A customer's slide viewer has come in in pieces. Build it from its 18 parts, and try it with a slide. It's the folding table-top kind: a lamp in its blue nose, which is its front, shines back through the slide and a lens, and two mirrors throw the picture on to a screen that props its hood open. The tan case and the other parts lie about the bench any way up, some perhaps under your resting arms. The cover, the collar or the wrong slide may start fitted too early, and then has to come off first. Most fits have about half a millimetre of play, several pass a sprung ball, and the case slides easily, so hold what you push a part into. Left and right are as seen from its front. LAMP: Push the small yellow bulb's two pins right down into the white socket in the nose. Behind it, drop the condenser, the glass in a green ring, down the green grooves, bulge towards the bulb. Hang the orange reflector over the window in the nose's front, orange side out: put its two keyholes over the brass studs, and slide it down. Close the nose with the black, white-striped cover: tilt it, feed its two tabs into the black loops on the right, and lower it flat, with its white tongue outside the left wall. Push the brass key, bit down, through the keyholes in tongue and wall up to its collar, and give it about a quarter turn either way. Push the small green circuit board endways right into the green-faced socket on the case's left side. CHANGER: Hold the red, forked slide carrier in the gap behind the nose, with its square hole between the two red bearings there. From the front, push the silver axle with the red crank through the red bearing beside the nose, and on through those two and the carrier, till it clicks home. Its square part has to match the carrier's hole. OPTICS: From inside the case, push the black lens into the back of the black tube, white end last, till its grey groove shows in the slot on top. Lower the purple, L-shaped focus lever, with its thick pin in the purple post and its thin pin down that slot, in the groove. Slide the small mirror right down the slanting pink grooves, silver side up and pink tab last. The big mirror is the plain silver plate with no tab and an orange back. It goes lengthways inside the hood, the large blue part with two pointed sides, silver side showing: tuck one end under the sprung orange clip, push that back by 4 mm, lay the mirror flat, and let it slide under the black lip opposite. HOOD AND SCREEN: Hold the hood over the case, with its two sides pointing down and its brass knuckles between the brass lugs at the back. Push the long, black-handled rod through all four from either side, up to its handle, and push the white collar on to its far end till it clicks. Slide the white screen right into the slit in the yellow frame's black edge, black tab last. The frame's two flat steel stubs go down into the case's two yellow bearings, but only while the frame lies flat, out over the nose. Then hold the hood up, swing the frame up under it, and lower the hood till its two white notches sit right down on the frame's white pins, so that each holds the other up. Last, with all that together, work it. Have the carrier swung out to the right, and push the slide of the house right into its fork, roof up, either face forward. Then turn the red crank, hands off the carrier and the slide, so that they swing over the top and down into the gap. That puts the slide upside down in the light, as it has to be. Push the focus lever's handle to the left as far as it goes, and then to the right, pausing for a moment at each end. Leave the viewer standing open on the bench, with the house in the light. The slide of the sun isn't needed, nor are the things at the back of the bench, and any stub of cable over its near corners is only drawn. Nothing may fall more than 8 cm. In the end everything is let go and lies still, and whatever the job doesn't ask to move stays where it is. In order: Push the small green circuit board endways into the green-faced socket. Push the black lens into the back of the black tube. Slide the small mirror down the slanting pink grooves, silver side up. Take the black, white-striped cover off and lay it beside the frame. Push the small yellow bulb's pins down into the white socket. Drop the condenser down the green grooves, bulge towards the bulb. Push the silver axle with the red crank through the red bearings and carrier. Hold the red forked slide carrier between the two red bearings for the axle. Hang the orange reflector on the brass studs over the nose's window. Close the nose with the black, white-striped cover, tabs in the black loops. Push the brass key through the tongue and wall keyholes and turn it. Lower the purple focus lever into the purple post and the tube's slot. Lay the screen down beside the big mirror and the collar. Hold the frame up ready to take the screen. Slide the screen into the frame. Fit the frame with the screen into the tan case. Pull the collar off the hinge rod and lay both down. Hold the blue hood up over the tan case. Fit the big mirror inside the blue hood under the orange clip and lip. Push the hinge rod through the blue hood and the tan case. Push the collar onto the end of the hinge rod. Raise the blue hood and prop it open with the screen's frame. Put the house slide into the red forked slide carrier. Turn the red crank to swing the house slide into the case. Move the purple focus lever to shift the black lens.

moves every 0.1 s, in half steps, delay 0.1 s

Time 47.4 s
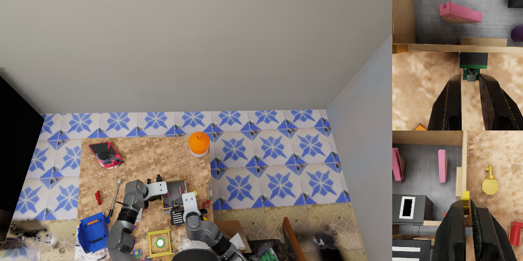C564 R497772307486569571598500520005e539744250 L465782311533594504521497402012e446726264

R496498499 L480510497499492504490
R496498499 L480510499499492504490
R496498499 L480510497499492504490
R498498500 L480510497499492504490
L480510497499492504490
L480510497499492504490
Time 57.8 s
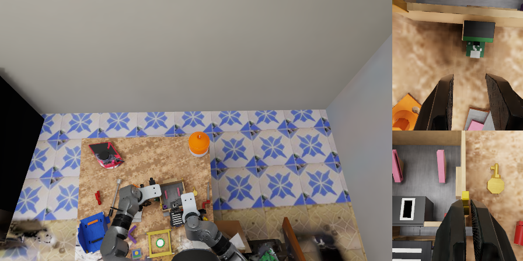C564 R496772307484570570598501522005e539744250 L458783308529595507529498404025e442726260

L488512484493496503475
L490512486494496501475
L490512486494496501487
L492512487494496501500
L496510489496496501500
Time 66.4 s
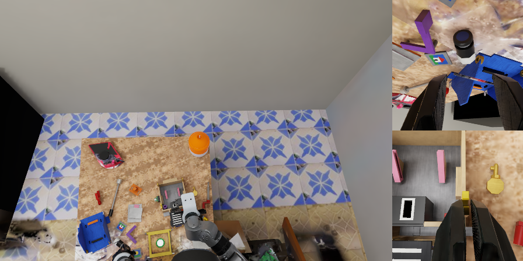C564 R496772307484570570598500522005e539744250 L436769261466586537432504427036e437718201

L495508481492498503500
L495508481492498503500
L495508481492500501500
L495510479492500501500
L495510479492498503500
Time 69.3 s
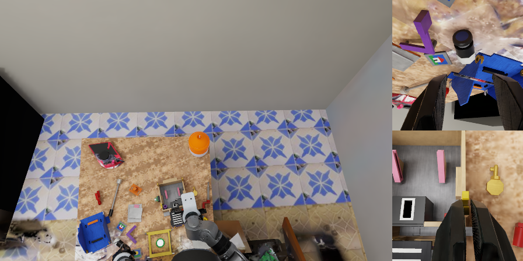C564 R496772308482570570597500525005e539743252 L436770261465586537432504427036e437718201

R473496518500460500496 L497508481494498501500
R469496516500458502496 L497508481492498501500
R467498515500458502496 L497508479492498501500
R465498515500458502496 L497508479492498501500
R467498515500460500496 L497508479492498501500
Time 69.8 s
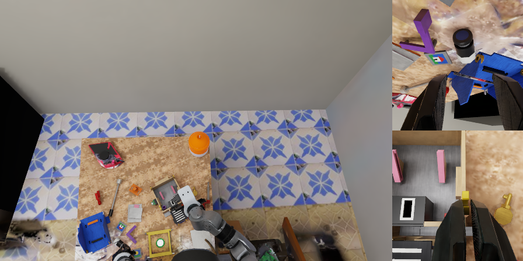C564 R492771312464570562586499551005e544739260 L436769261465586537432504427036e437718201

R478498513500472500496 L497508479492498501500
R482498512500478502496 L497508479492498501500
R484496510500480502496 L497508479492498501500
R484496512500480500496 L497508479492498501500
R486496512500482500496 L497508479492498501500
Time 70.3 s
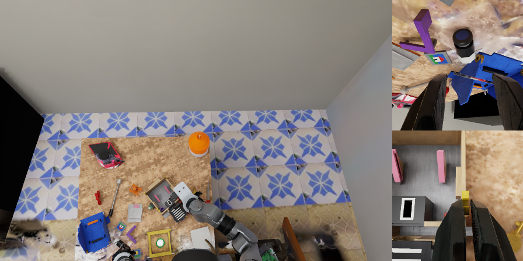C564 R487772314452570553574499568005e544734267 L436769261465586537432504427036e437718201

R486498512500482500496 L497508479492498501500
R488502510502482500496 L497508479494498501500
R493500509502488500496 L496506483
R497500506 L497504492
R503500505 L497502495
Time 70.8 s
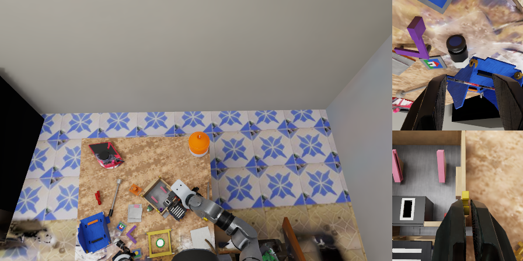C564 R484772316446569547565499576005e544731270 L436770259465587535432502426036e437717200

R503500505 L497502493
R503500505 L497502493
R503500505 L497502495
R503500505 L497502493
R503500505 L497502493
R503500505 L497502495
R503500505 L497502493
R503500505 L497502493
R503498505 L497502493
R503498505 L497502493
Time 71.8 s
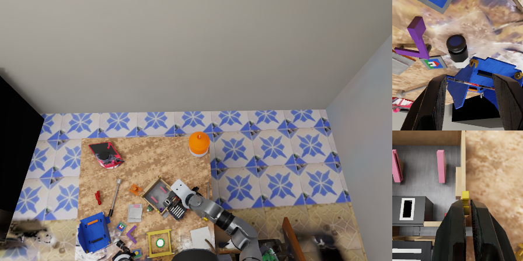C564 R484772316445569547565500576005e544731270 L436770259465587535432502426037e437717200

R504498503 L497502493
R504498503 L499502496
R504498503
R504498503
R504498503
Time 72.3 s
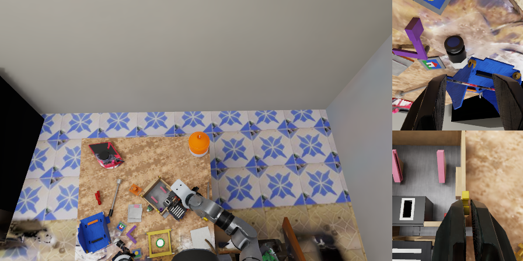C564 R484772316445569547565499576005e544731270 L436770258464587534432501426036e437717201

L493508509492496489500
L487514518485494480500
L479522531471488463500
L474526537462480454500
L474524537461478452500
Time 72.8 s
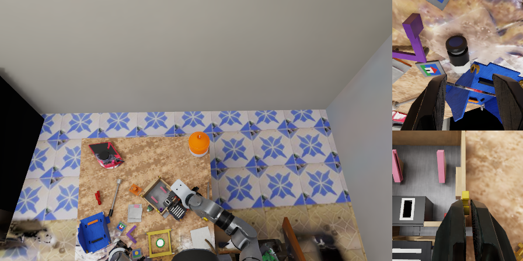C564 R484772316446570547565499576005e544731270 L433773263474593524434501425036e431716208

L480522527464476454500
L486518514471482463500
L488512510478486472500
L493506503486492484500
L498500502493496493500
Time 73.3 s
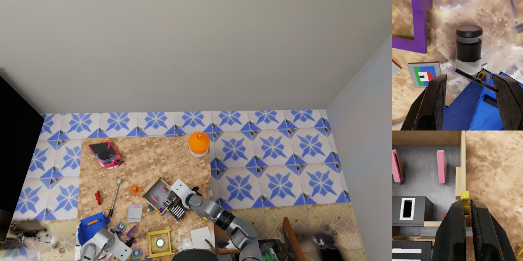C564 R484772316446570547565499576005e544731270 L429778268498600501444500417036e426715225

L498496502
L499492510
L498490512
L496490512
L496490512
L496490512
L496490512
L496490512
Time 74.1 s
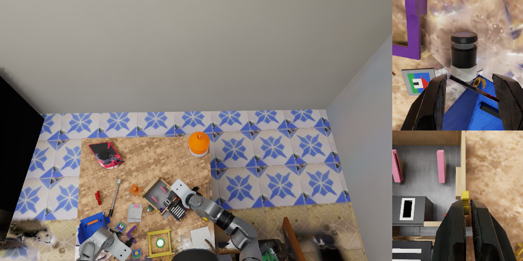C564 R484772316446570547565499576005e544731270 L429779267499600498445498417037e426715226

L498492512
L499494510
L499496506
L500498502
hold
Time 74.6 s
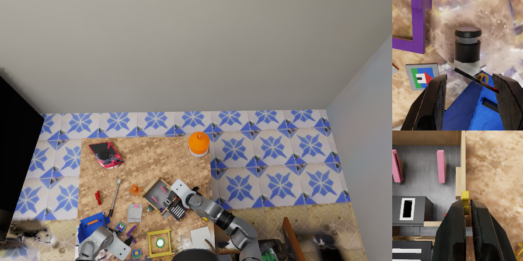C564 R485772316446570547565499576005e544731270 L429778268500600499445499416037e425715226

L499498504
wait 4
L500502502
L499508504502498500500
L499512504
L498516500
L498516500
L498516498
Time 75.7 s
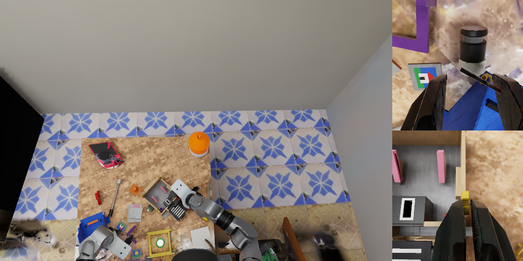C564 R485772316446570547565499576005e544731270 L429779269501600500446500416037e426716227

L498516498
L498518498
L500516498
L500518498
L499516496
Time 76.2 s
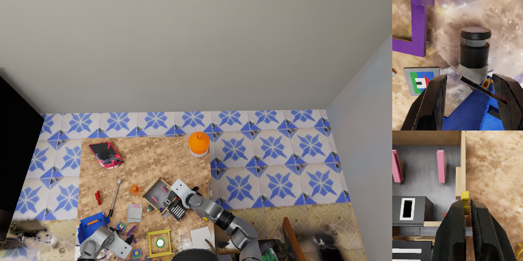C564 R485772316446570547565499576005e544731270 L429782269500600500446500416037e426718227

L500516498
L500512498
L500508498
L500504498500502502463
L500504498500502500463
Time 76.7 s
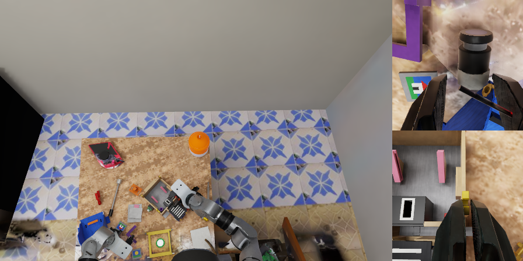C564 R485772316446570547565499576005e544731270 L429784269500600500446500416030e427719228

L500504498500502500477
L500504498500500500477
L500504498500500502477
hold
L502504498
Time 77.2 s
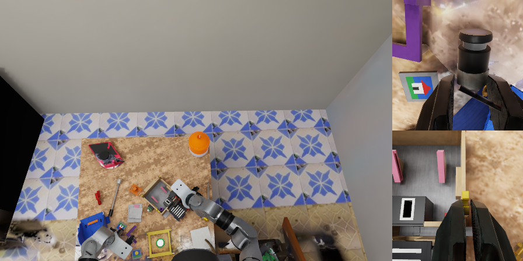C564 R485772316446570547565499576005e544731270 L429784269500600500446500416024e427719228

L503504496
L503504496
L503504496
L503504496
L503504496
L503504496
L503504496
L503504496
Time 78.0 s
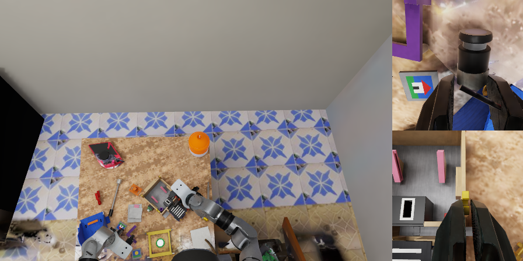C564 R485772316446570547565499576005e544731270 L429784269499600500446500416024e427719228

L503504496
L501504496
L500492498
L500482502
L500476502
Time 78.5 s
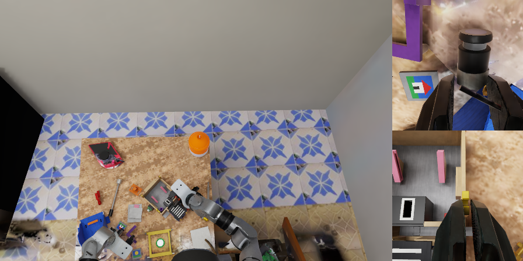C564 R485772316446570547565499576005e544731270 L429783269499600500446500416024e427719228

L499472506
L499480504
L501486506
R500500500500500500514 L501492506
R500500500500500500509 L499494504
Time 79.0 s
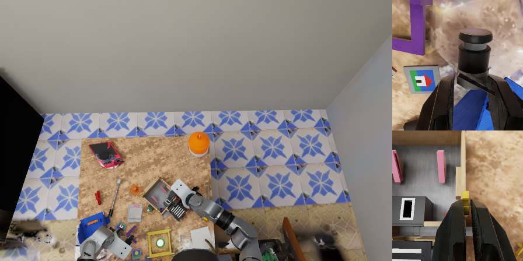C564 R485772316446570547565499576006e544731270 L429780269499600500446499416024e426717227

R498500500500500500506 L499494506
R497502495 L499494506
R499502496 L499494504
R497502495 L499494504
R501492492 L499494506
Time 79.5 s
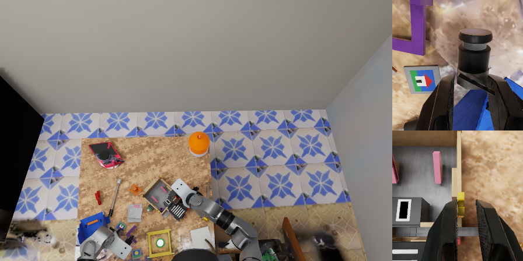C564 R485771317447569548566498575014e544731270 L429780269499600500446499416024e426717227

R506484487 L497494504
R513472480 L497494504
R518468474497498504500 L497494506
R518480474509498520500 L497494504
R512494475523498536500 L497494504
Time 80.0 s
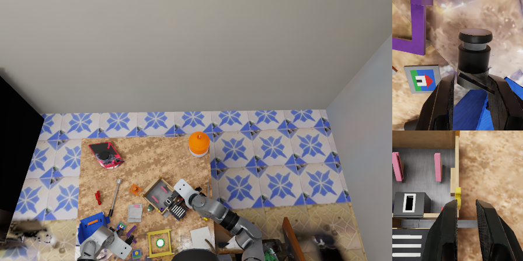C564 R488766315446568550566497575014e548731268 L429780269499600500446499416024e426717227

R505506482539496550500 L499494506
R496506487548494558500 L499496504
R495506491543494549504 L497496504
R499508492535496537500 L499496504
R495504491521496521500 L499496504
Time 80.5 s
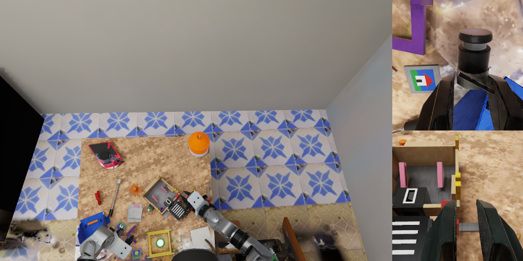C564 R491769313429532563566501575016e556739255 L429780269499600500446499416024e426717227

R497506490509498509500 L497494504
R497506490 L497494504
R496510487 L499496504
R496510487 L497496504
R496510487 L497496504
R496510487 L497494504
R496510487 L497494504
R496510487 L497494504
R496510487 L497496504
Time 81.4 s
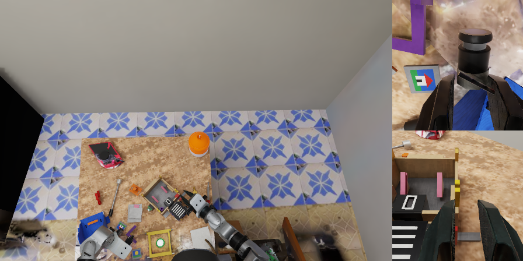C564 R491769313427523565566499575017e554741253 L429780269499600500446499416024e426717227

R496508489 L499496506
R497504492 L497496504
R497502495 L497496504
R497500495 L497496504
L497496504
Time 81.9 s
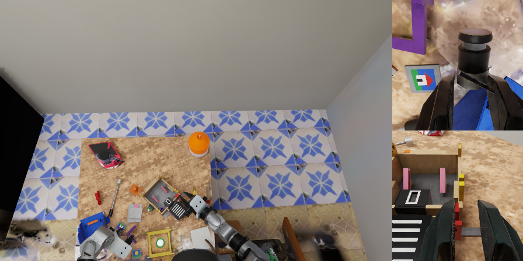C564 R491770312427523564566500575017e554741252 L429780269499600500446500416024e426717227

L497496504
L497496504
L499496504
L499496504
L500496502
L499496504
L499496504
L499496504
L500496502
L500496502
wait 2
R495500503
R489500506
R491502509
R492504511498500498500
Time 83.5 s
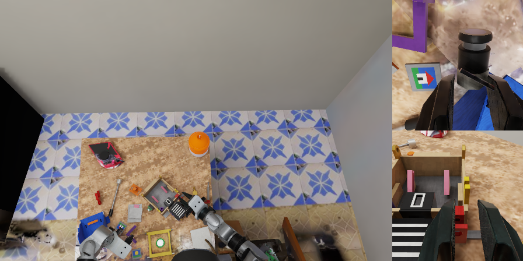C564 R489769312426523563565501576017e553741252 L428780270499600500446500416024e426717227

R490504511
R490502511
R492504511
R492504513
R492504511
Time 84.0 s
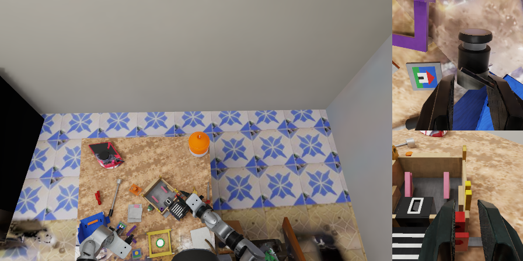C564 R487770313426524563565501576017e551741254 L428780270499600500446500416024e426717227

R492502513
R490502513
R490502511
R490502511
R490504513
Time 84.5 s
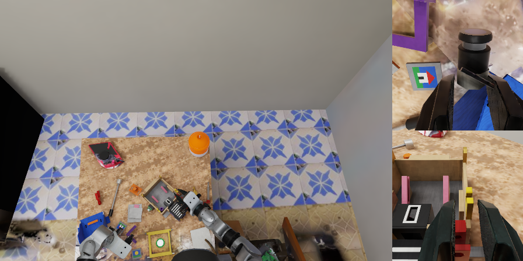C564 R485771315426524563565501576017e548741256 L428780270499600500446500416024e426717227

R492502511
R497502508
R501502504
R500502502500498500483
R500502502500498500483
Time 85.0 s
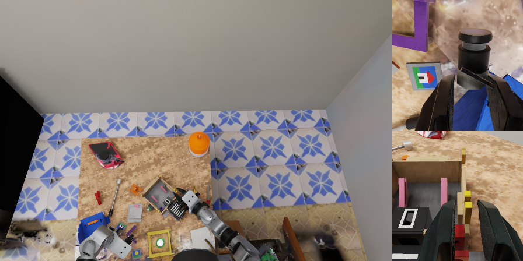C564 R484771316426524563565501576012e546741257 L428780270499600500446500416024e426717227

R500502502500498500494
hold
hold
hold
hold
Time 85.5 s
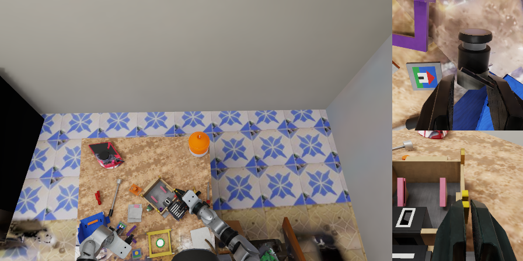C564 R484771316426523563565501576005e546741257 L428780270499600500446500416024e426717227

hold
hold
hold
L507484509502500498490
L512468516501498496490
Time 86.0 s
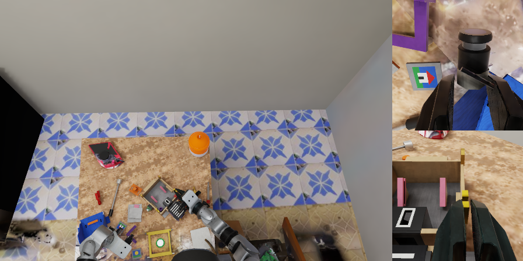C564 R484771317426523563565501576005e546741257 L429779270499600500446500416024e426717228

L533448539501494490490
L548440556500490484490
L560452559499490482490
L559472551495492481490e504498555
L562486547493494481490e508500558
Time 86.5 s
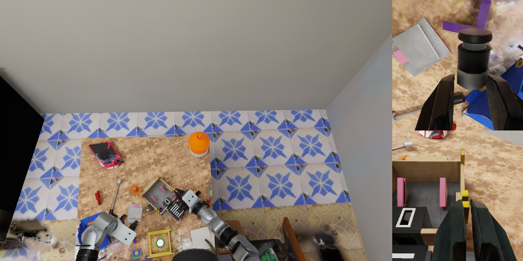C564 R484771317426523563565501576005e546740257 L437768281507600503449506414024e426717235

L539496526492496487490
L541502526489500490490
L545502537491504493490
L559496555493506491490e526508569
L536502533494502497490e515492547
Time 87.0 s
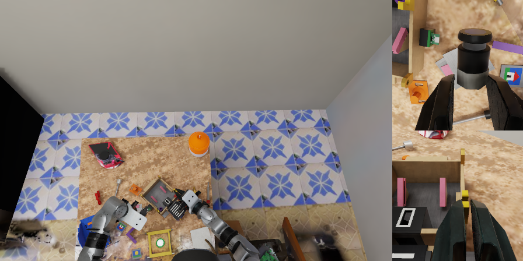C564 R484771317426523563565501576005e546740257 L448765292516599501449509414024e429718246

L534506531494506501490
L545508541495510503490
L554502560499512508490
L529506539499508510490
L525510538500508514490e530484547
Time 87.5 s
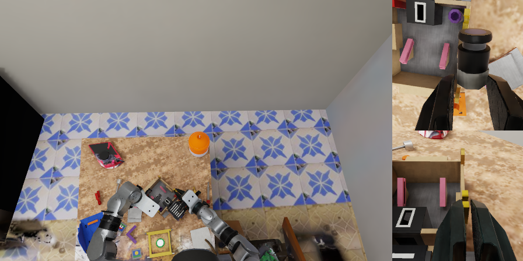C564 R484771317426523563565501576005e546740257 L459764302517598498444508418024e435718259

L524512544502508514490e533478547
L535514548502510514490
L522518528501506510490
L515516524503504510490
L510514526505504509490
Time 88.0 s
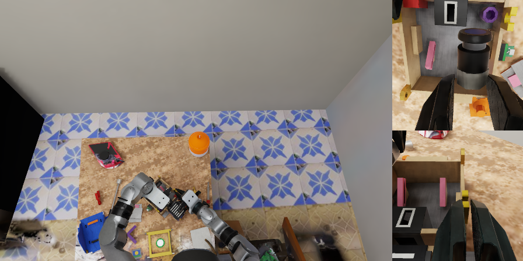C564 R484771317426523563565501576005e546740257 L464767309509600497440503420024e443716268

L516514527505506507490e527486524
L511512522505504507490e521484521
L510510516501504506490
L508506511
L510504512
